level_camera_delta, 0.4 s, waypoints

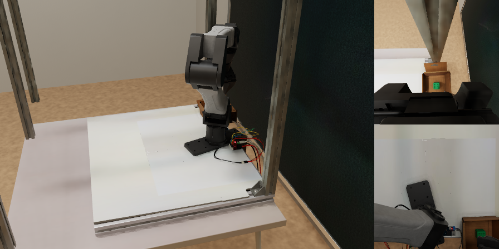R 106 555 1192, -14 85 50, 97 1 26, 43. Camera 655, 0 50 87, 100 1 0

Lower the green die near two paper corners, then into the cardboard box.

done
